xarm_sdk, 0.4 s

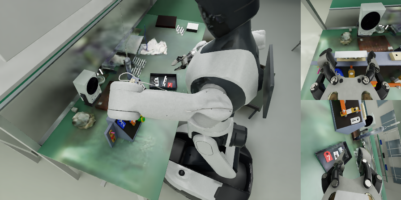R 273 -282 201, 60 73 -34, 62 -15 77, 36. L 465 197 237, 91 6 -41, 7 -100 0, 100. Camera 48 628 995, 26 -56 -79, -91 -41 0
right.set_servo_cartesian([272.8, -281.6, 201.0, 113.5, -32.5, 127.2])
right.set_gripper_position(254)
left.set_servo_cartesian([464.5, 197.0, 236.5, -179.4, -66.0, 3.4])
left.set_gripper_position(704)

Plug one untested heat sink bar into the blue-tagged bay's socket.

right.set_servo_cartesian([272.7, -281.5, 201.0, 113.5, -32.5, 127.3])
right.set_gripper_position(258)
left.set_servo_cartesian([464.4, 197.1, 232.1, -179.0, -65.9, 3.0])
left.set_gripper_position(415)
